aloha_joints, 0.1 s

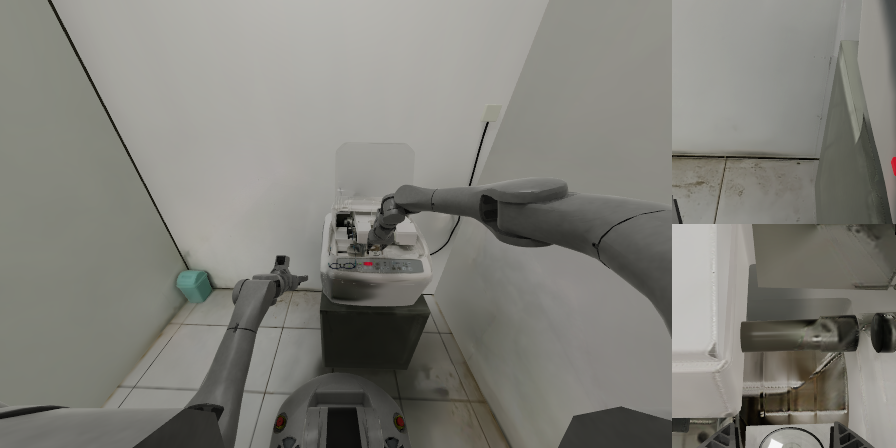R joints 15 -26 -107 -57 130 -31 -37, 614 -167 895, 51 -2 -86, -4 -100 -1, 49. L joints 68 -1 1 -103 0 55 0, 509 214 804, 75 -2 -66, -1 -100 2, 119. Base. Camera -115 25 1452, 86 0 -51, 0 -100 1
[1.188, -0.012, 0.011, -1.789, -0.003, 0.967, -0.003, 0.99, 0.256, -0.448, -1.861, -0.991, 2.276, -0.548, -0.652, 0.41, 0.000, 0.000, 0.000]

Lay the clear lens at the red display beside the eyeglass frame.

[1.188, -0.012, 0.011, -1.789, -0.003, 0.967, -0.003, 0.99, 0.249, -0.439, -1.864, -0.973, 2.270, -0.548, -0.640, 0.42, 0.000, 0.000, 0.000]
